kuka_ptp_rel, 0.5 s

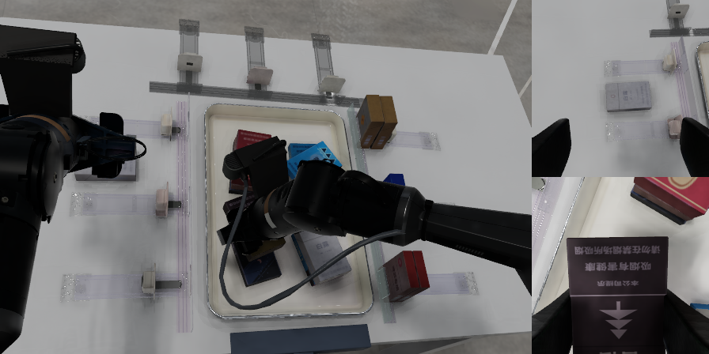R joints 62 115 -81 -14 50 45, 249 55 77, 25 10 -96, 38 -92 0, 51. L joints -3 58 -52 -1 48 0, 279 284 259, 63 -3 -77, -4 -100 0, 72. Camera -8 199 719, 45 -23 -87, -9 -97 21

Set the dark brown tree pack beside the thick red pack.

R: PTP_REL {A1 -8.39, A2 8.26, A3 -15.76, A4 8.58, A5 6.16, A6 -32.77}
R: GRIP(46.5)
L: GRIP(71.0)
